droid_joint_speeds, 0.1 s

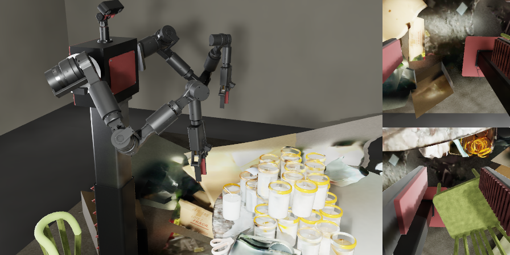R joints -56 70 90 -102 38 121 38, 479 -247 182, 9 1 -100, 1 -100 -1, 54. L joints 51 72 -97 -112 -48 142 -51, 369 463 252, -2 -2 -100, 4 -100 2, 86. Camera 981 -1740 959, -32 88 -34, 94 34 0

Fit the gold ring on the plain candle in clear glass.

[0.06, 0.08, -0.09, 0.08, -0.09, -0.07, 0.01, 0.36, 0.00, 0.00, 0.00, 0.00, 0.00, 0.00, 0.00, 0.00]
